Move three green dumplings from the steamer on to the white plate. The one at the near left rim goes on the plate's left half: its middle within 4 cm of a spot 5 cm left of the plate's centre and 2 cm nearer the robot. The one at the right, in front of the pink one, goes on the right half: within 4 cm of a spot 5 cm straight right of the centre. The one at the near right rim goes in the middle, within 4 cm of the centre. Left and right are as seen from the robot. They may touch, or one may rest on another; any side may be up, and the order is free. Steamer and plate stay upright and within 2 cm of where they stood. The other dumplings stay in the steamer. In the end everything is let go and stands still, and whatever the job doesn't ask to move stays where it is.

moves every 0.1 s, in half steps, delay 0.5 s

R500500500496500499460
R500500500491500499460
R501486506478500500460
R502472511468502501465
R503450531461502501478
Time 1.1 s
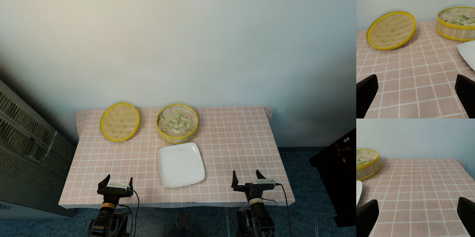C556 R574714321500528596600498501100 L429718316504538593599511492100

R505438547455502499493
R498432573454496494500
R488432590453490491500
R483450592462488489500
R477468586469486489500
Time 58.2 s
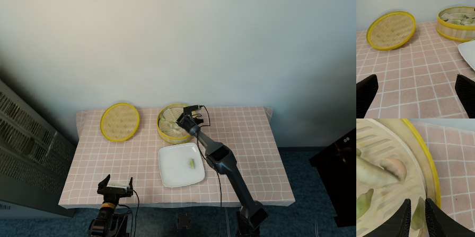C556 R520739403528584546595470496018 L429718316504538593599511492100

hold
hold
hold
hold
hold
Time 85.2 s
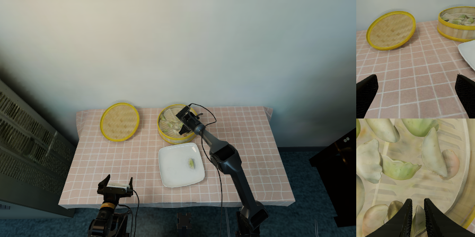C556 R513741397505593536575472560015 L429718316504538593599511492100

R492484418498514496500
R499486444501512496500
R498484448502512497500
R494482443504512498500
R494482433503514499500
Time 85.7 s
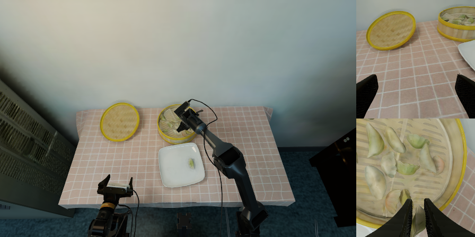C556 R509726389502592539578474557015 L429718316504538593599511492100

R497482450503510499500
R495484449503510499500
R494488443502512497500
R492492435502514497500
R497488450502512497500
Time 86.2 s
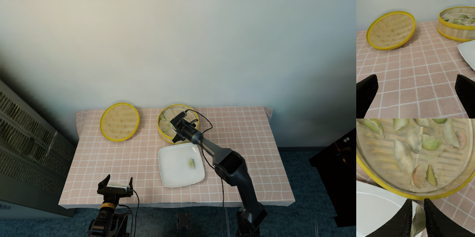C556 R505728373507593535580474553015 L429718316504538593599511492100

R501504455502510497500
R504520457502510497500
R504532454504510498500
R501520469504506501500
R501520484504504501500
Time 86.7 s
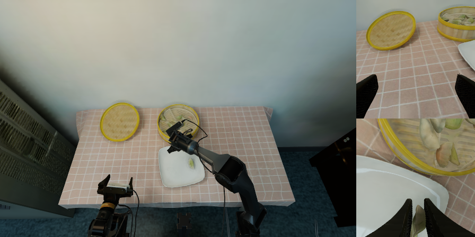C556 R499730359509594534583474550015 L429718316504538593599511492100

R503520495504504501500
R507522500506504499500
R509524501506504499500
R509522501
R509516504
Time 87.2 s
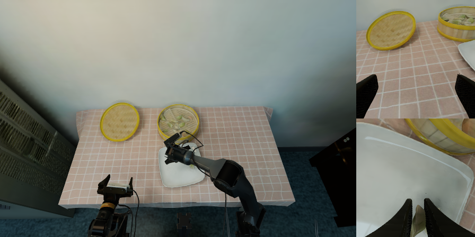C556 R498739349511594532584474548015 L429718316504538593599511492100

R509506508
R511502509
R512502508
R510506507
R510508507
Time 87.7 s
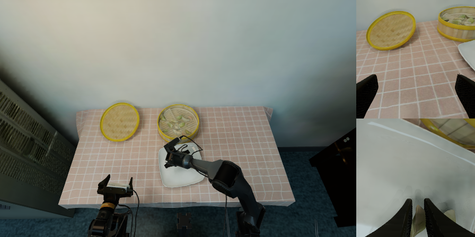C556 R497745347510594533585475546015 L429718316504538593599511492100

R510506507
R511498509
R512494510
R512496510
R511494509
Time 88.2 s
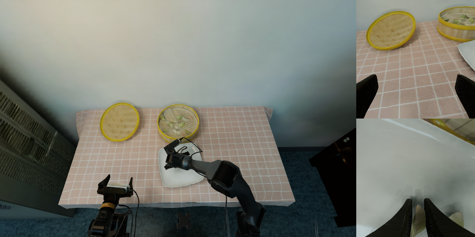C556 R497748347510594533585475546015 L429718316504538593599511492100

R511494509
R511496509
R510496507
R507496504
R505496503
R505496503
R502496504
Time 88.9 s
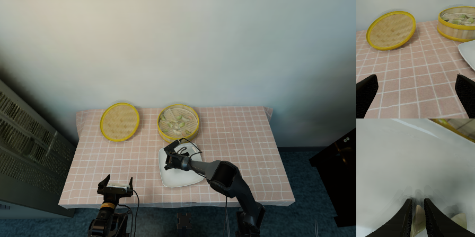C556 R497748347510593534585474546015 L429718316504538593599511492100

hold
hold
hold
hold
R500498500500500500521
R500496500500500500521
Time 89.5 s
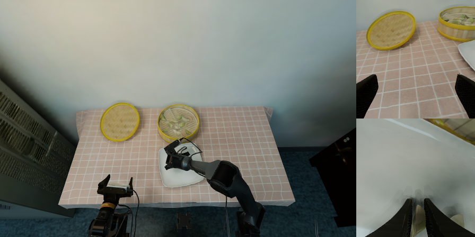C556 R498748347511593534585473546015 L429718316504538593599511492100

R500498500500500500511
hold
hold
hold
R499486497
R498472496
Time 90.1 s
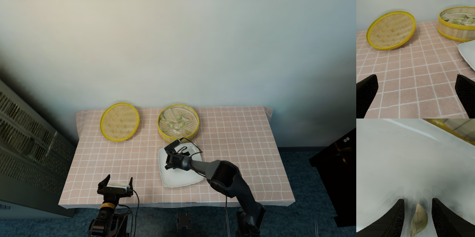C556 R498748347511593534585473546035 L429718316504538593599511492100

R494450491502492501500
R490434486501482503500
R486426493501468506500
R483426501502458508500
R480438520502452508500
R479448539503452509500
R476466558502452511500
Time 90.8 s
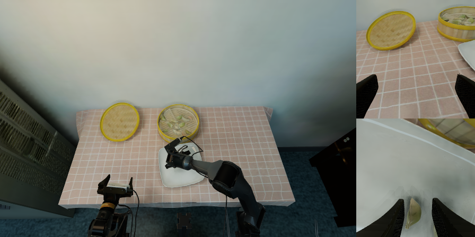C556 R498741347510593536584473547035 L429718316504538593599511492100

R469476568504450512500
R468484574506450513500
R468496574506450513500
R469504576504450512500
R469504576504450512500
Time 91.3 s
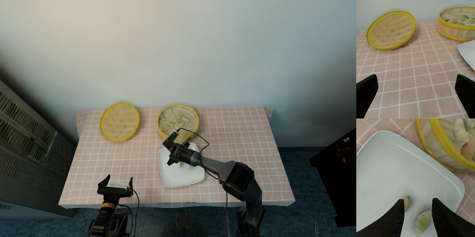C556 R497729352496593537567475570035 L429718316504538593599511492100

R469502576504450512500
R469500576504450512500
R471502569505454511500
R477504557502460508500
R480506544500466507500
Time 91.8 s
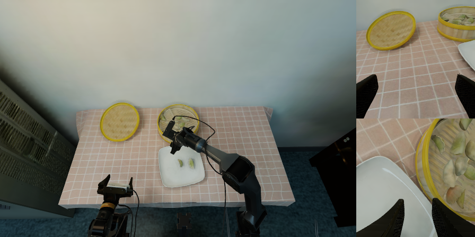C556 R493726368477591534541478588035 L429718316504538593599511492100

R481506536501472506500
R484506528501476506500
R485506523499482504500
R488508518499484504500
R489508517499488504500
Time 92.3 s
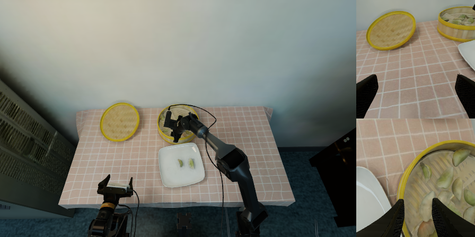C556 R489725382461588527515477596035 L429718316504538593599511492100

R490508512499490504500
R490506512498490503500
R490506512498490503500
R491506511498492503500
R491508506498494503500
